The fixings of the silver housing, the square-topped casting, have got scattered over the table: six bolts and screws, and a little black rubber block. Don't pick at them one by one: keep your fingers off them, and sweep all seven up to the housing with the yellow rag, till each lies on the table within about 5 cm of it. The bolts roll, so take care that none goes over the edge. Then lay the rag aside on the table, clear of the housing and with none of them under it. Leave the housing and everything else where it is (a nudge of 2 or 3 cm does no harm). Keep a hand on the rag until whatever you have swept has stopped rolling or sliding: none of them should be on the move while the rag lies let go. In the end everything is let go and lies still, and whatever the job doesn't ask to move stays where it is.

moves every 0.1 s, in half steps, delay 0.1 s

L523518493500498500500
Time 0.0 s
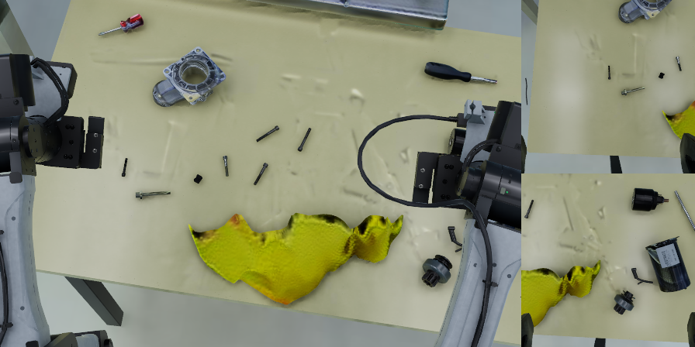C565 R566730352504588547599501490098 L430729369506587549599499490098

L546534486498494498500
L565546477498492498500
L544524486504488499500
L539520491508482498500
L541524493508480498500
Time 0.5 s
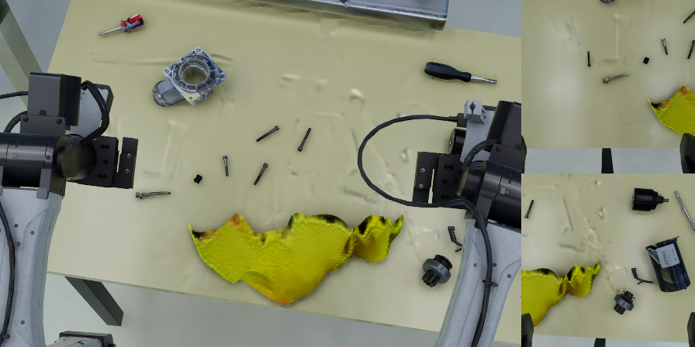C565 R566730352504588547599501490098 L441737365508589545599498487098

L555538488506480499500
L539526493506482499500
L536524496506478499500
L540524497508478498500
L555536488506478499500
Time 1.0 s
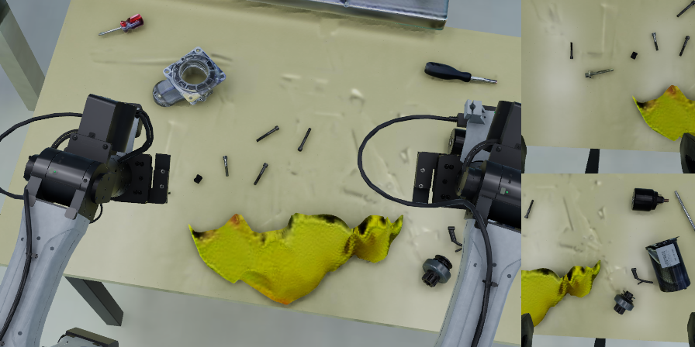C565 R566730352504588547599501490098 L451745361506590544600498492098

L539526491506482499500
L536524494507478496500
L540528495507476496500
L555540490506478499500
L542530495504482499500
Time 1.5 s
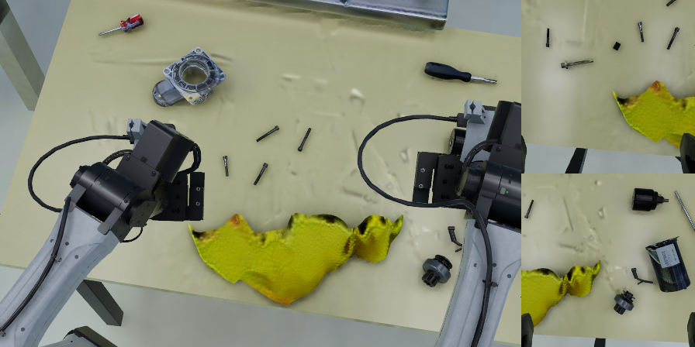C565 R566730352504588547599501490098 L463753357504590543600497496098

L540532497504478499500
L544536496504478499500
L555546490504480499500
L541538493504482499500
L540536495504480499500
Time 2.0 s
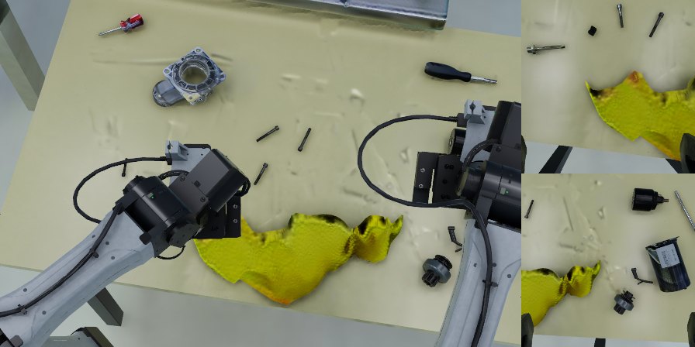C565 R566730352504588547599501490098 L475761353503591542600497500098

L546534494506480499500
L557546491504480499500
L543538492502484500500
L540540495504482499500
L541540493504482499500
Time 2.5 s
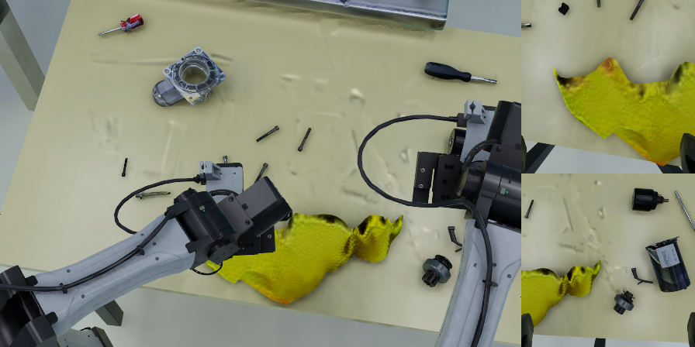C565 R566730352504588547599501490098 L486770350501591541600496505098

L553552488504482501500
L539542491502484502500
L534544495504486501500
L534548497506488501500
L539558493506490501500
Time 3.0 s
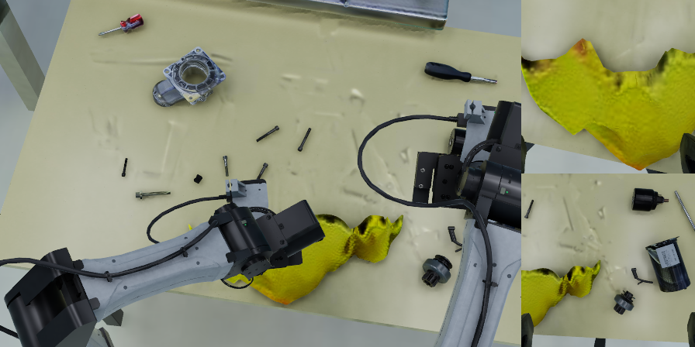C565 R566730352504588547599501490098 L495778347500592540599495511098

L529552493505492503500
L522544497505492503500
L517534502506492501500
L515536501507494503500
L510534500505496505500
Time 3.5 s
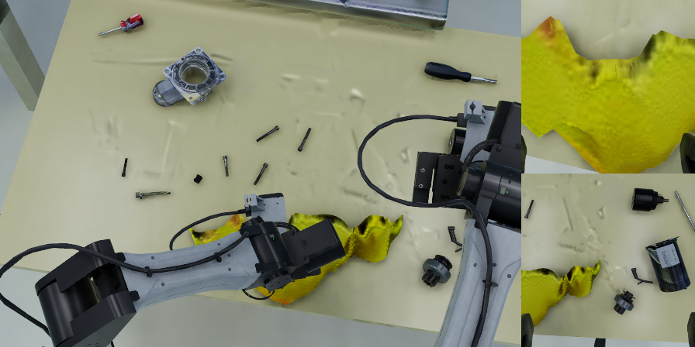C565 R566730352504588547599501490098 L503788344500592540599495513098

L506530501505496505500
L503524503505494505500
L500522502505494505500
L498520502506496507500
L498520500506496507500
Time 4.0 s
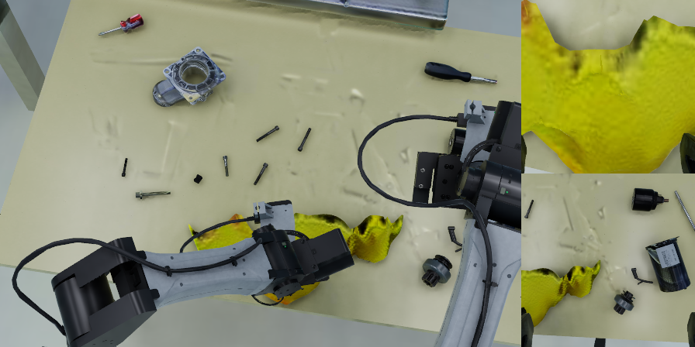C565 R566730352504588547599501490098 L506792344500591540599494513098

L496520501506496507500
L494516501504496507500
L491512504504496507500
L487508505504496507500
L487506505504496507500
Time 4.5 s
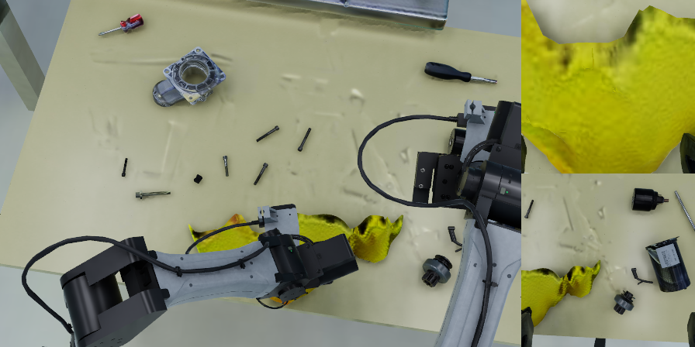C565 R566730352504588547599501490098 L507795343500591541599494514098

L487506505504498507500
L486506503504498507500
L486506503504498507500
L488506503501498506500
L490504500
L494502499
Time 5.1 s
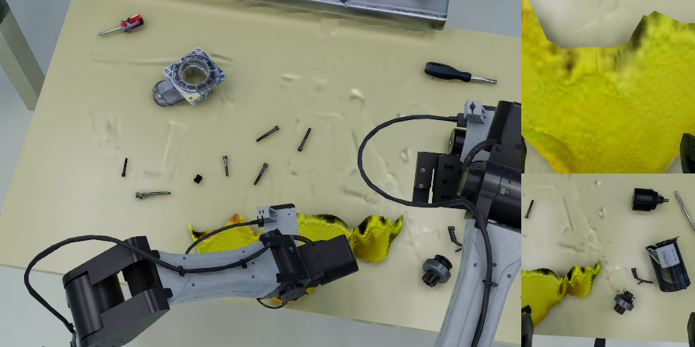C565 R566730352504588547599501490098 L507795344499591542599495514098

L496500499
hold
hold
hold
hold
hold
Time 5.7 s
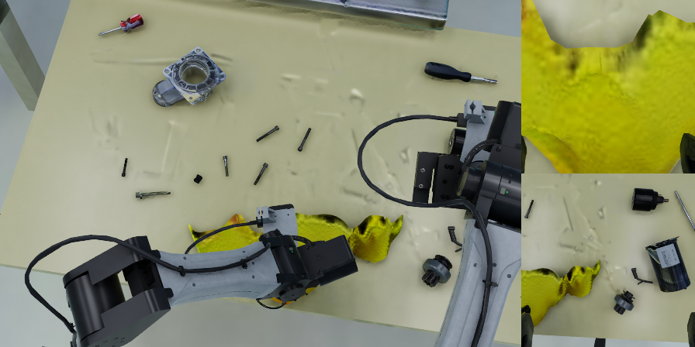C565 R566730352504588547599501490098 L506795344498591542599496515098

hold
L501508496
L501518494502500500500
L501528494
L505530495
L510520500
L511516504
L511516506
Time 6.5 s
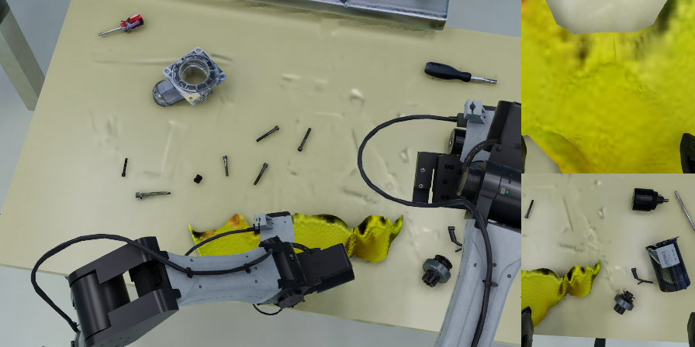C565 R566730352504588547599501490098 L504800342495591542599498515098

L509518504
L509520502
L506524501
L506526501
L506518501500500498495
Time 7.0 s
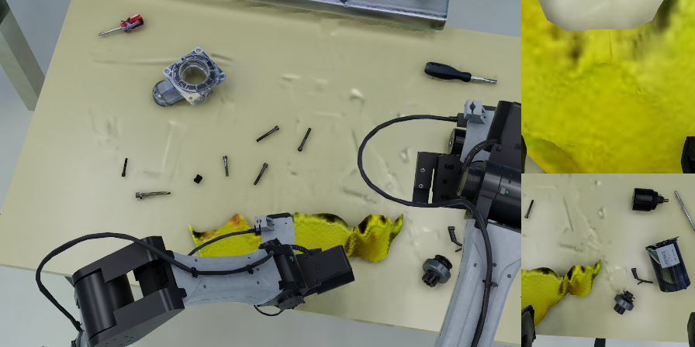C565 R566730352504588547599501490098 L505802343497590543599497515098

L506512501500500498495
L504508499500500500494
L502508500500500500494
L502508500500500500494
L502508500498500500494
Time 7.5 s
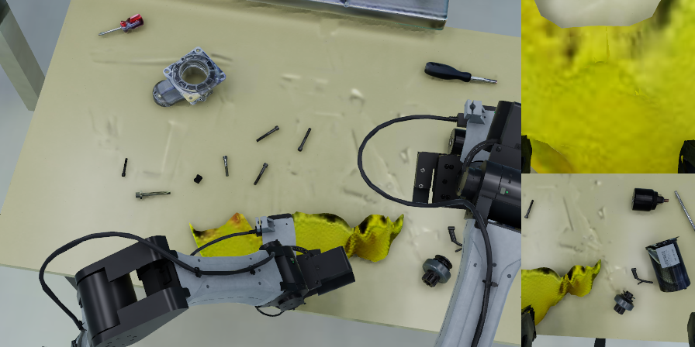C565 R566730352504588547599501490098 L506803343497590543599496515090

L500508498498500500494
L499508496498500500494
L501508496496500501494
L499508494496500501494
L499508494496500501494
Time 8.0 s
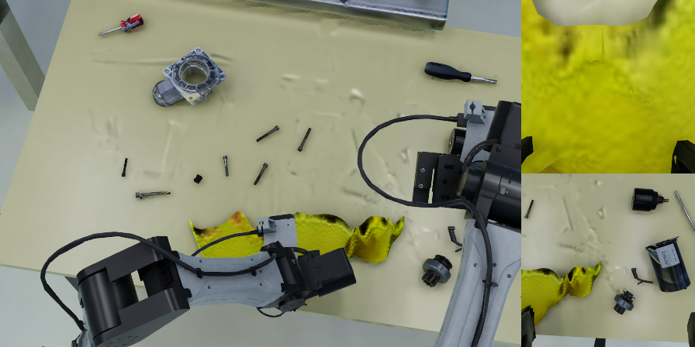C565 R566730352504588547599501490098 L506803343497590544599496515083

L499506494496500501494
L499506494496500501507
L499506496
L499506496
L501506496
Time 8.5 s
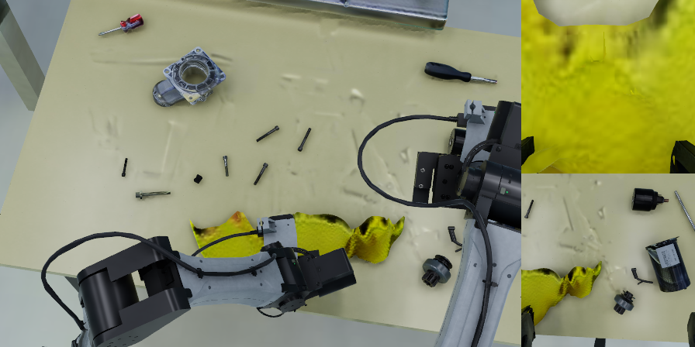C565 R566730352504588547599501490098 L506803343497590544599496515082

L501506494
L501506494
L501506496
L499506496
L499506496
L501506494
L521498510496488499500
L539492526496474499500
L559492544496460499500
L562492556497450497500
L553492562498444498500
L542492560498440498500
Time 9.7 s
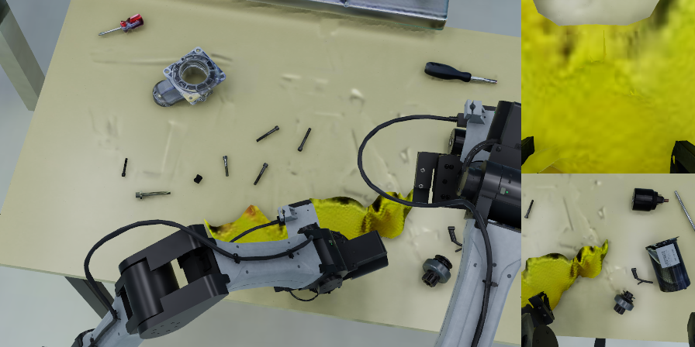C565 R566730352504588547599501490098 L517804350489590542595496532082

L530494563498440500500
L523496565498438500500
L506498566498438500500
L494498565498438500500
L467498565496438501500
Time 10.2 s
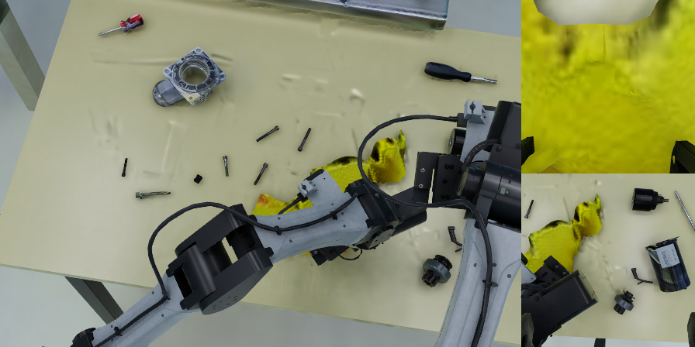C565 R566730352504588547599501490098 L525804364476590537578495563082

L451500564496438501500
L431500558494444501500
L421500552495452503500
L418502545495462503500
L421502542494468501500
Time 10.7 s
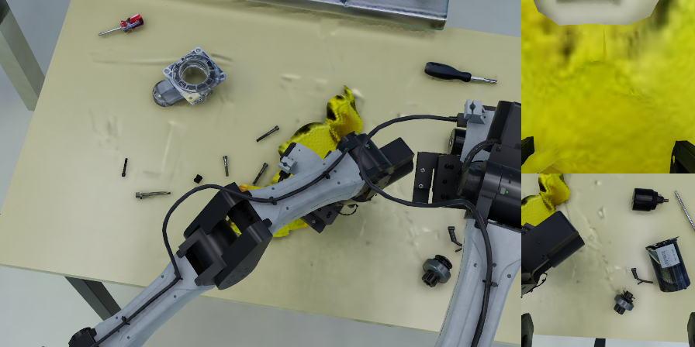C565 R566730352504588547599501490098 L517804378466590528552494585082

L425502541494476501500
L424500544496478499500
L423500548498482498500
L423498552499484496500
L429498557499488496500
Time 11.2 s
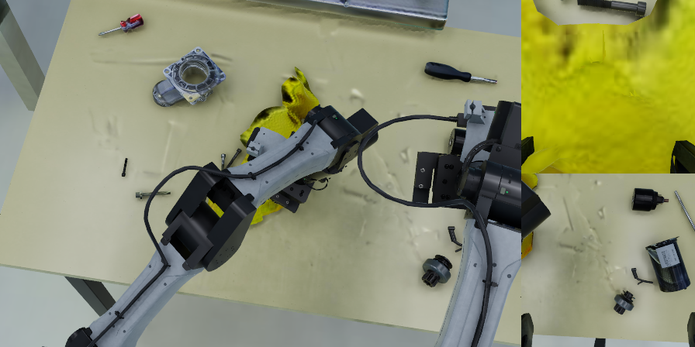C565 R566730352504588547599501490098 L502804385460589520539497592082

L431498560501492496500
L436496561501494496500
L436496561
L449496554
L459496548
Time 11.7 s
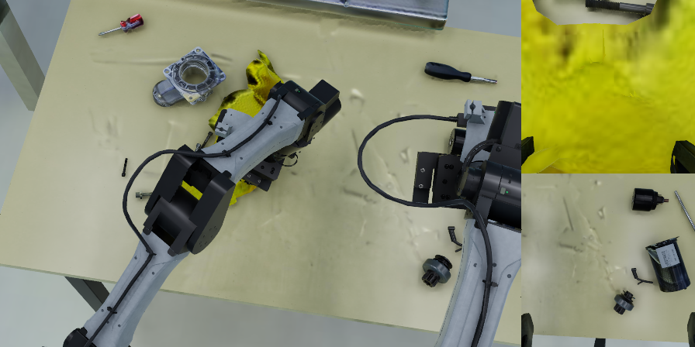C565 R566730352504588547599501490098 L490804395459590516533498594082

L480492511503506495500
L495488479503508495500
L494490446503514495500
L496490427501520496500
L501490420501522494500
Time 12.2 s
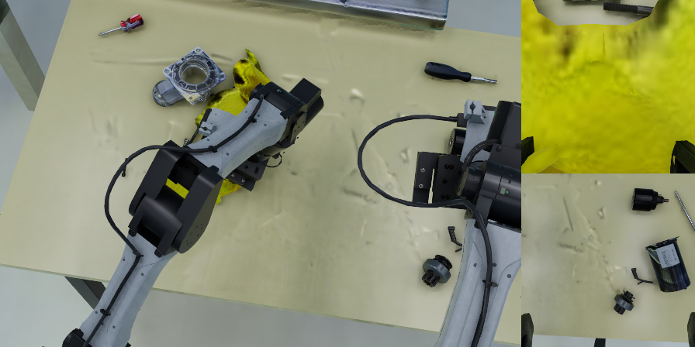C565 R566730352504588547599501490098 L483804392458589518535498593082

L503490423502528491500
L500490424502530491500
L493490422500532492500
L501490449500526490500
L495488450500530490500
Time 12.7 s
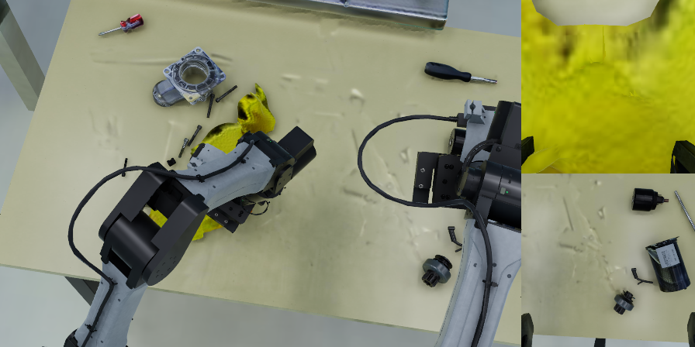C565 R566730352504588547599501490098 L479804375461589524550498586082

L486488446500534490500
L478490439498536492500
L472492441498540492500
L472492447500542490500
L471492453500538492500
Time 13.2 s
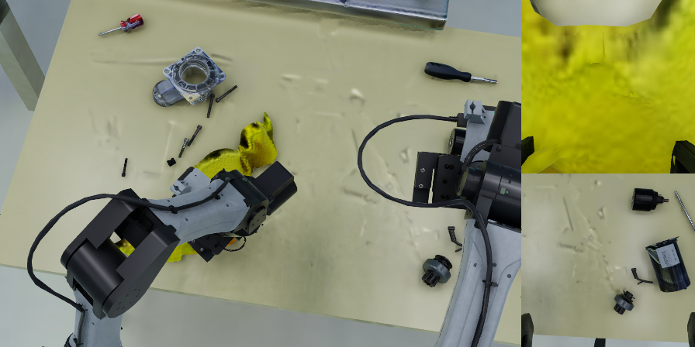C565 R566730352504588547599501490098 L473804363467589531566498575082

L462494457498540492500
L459496462498542492500
L453496463498542492500
L443498472496540493500
L437496483497540495500
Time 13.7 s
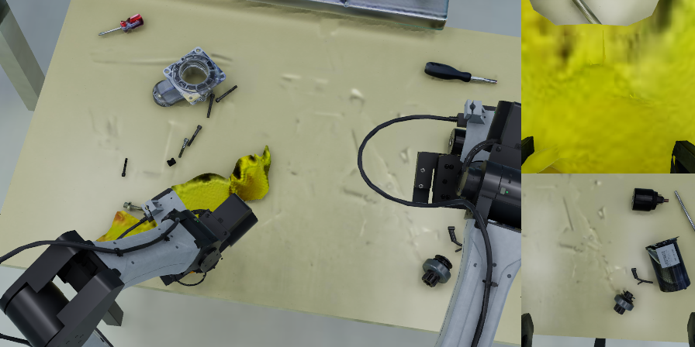C565 R566730352504588547599501490098 L461804354476589538581497558082

L434498488497542495500
L436496508497550495500
L441498528495556495500
L464498531497550497500
L487498544499558496500
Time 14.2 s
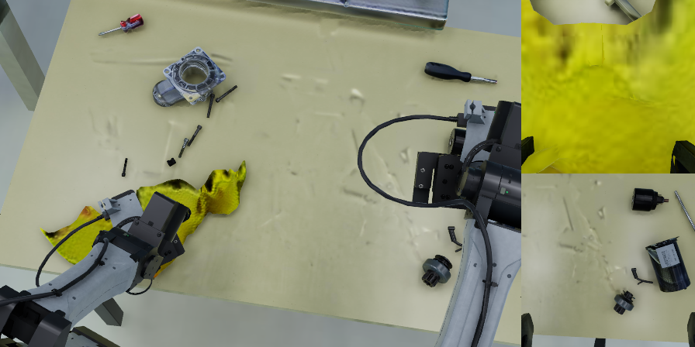C565 R566730352504588547599501490098 L444804354483590540590498544082

L500496553499566496500
L505496571501568494500
L514494581501570494500
L527492584502564491500
L532494581502558491500
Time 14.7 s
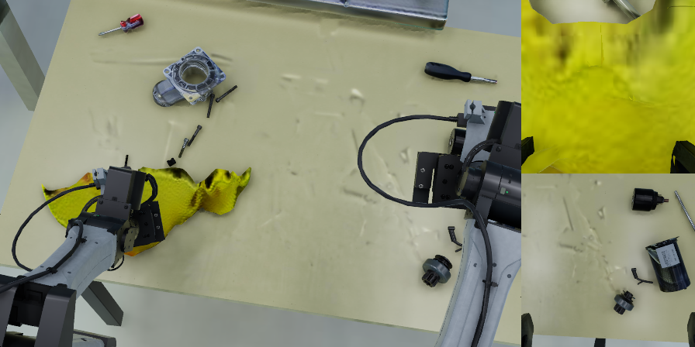C565 R566730352504588547599501490098 L439804365493591541599500517082

L536494578502546491500
L538494580502536491500
L539494582502524491500
L537494582502514491500
L536494580502504491500
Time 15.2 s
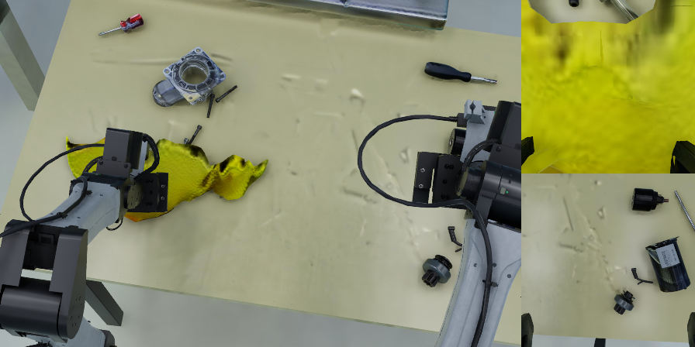C565 R566730352504588547599501490098 L443804381501591541600500498082

L538494578502496491500
L536494570503488493500
L535494566501482494500
L527494549501482494500
L521494538501482494500
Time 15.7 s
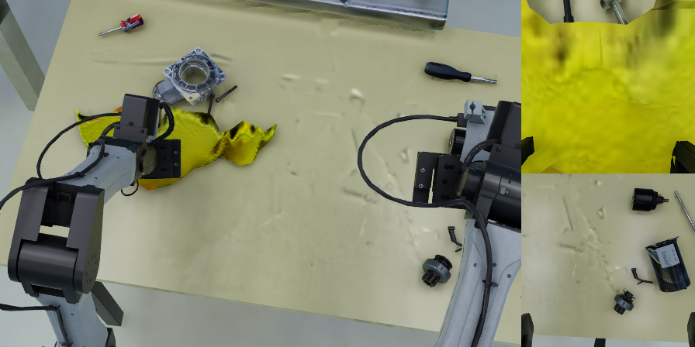C565 R566730352504588547599501490098 L447804396500591542600499502082

L516490497501488494500
L517488467501494494500
L525488437501496494500
L532488413
L532488421
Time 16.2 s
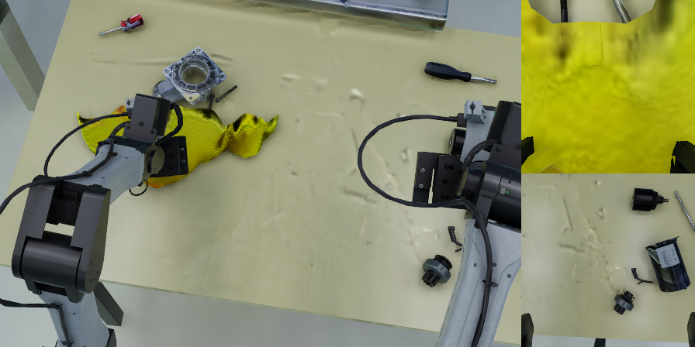C565 R566730352504588547599501490098 L450804394498590543600499508082

L530488422499498494500
L528488422499496494500
L529490418499496494500
L528488422501494494500
L524490431501494494500
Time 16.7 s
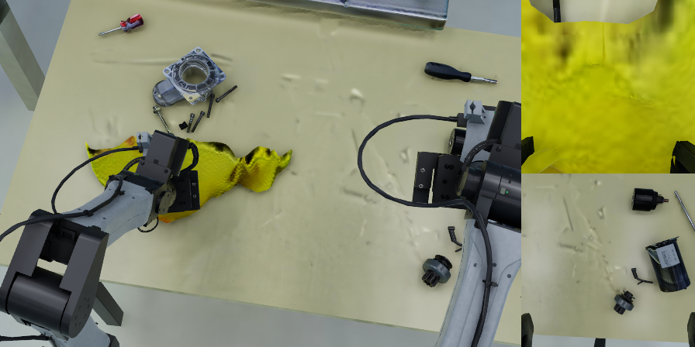C565 R566730352504588547599501490098 L456804378498591542600499508082

L518490441501494494500
L514490452499494494500
L509490467499494496500
L508490472499496496500
L508492474501496496500
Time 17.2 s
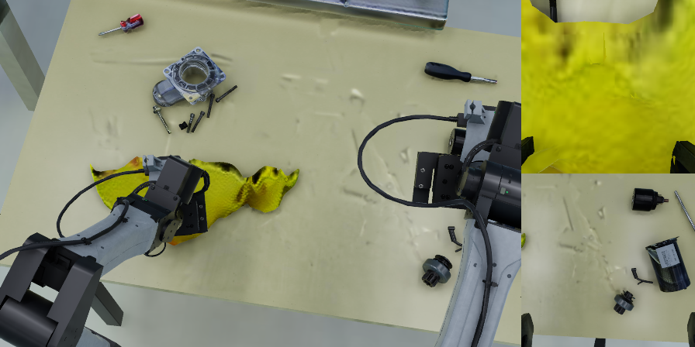C565 R566730352504588547599501490098 L459804369498591542600498509082

L508492472499498494500
L508492474
L508494474499498494500
L510494473
L510494473
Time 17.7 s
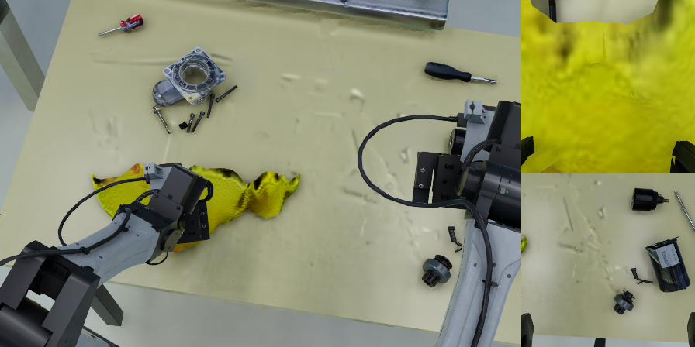C565 R566730352504588547599501490098 L459804365497590543599498510082

L508494480
L505494485499498494500
L505494487
L504494489
L504494489
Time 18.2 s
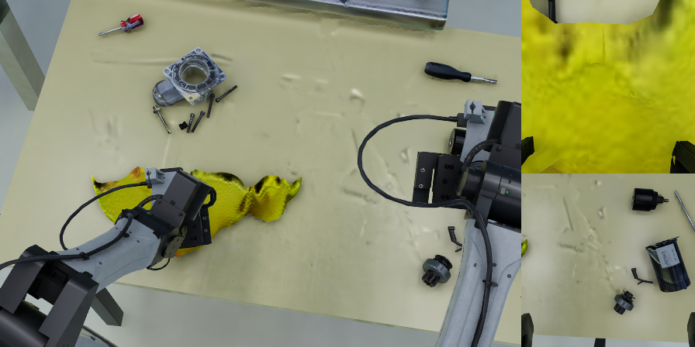C565 R566730352504588547599501490098 L460804364497590543599498511082

L504494491
L504494491
L505496495
L506496499
L507496503
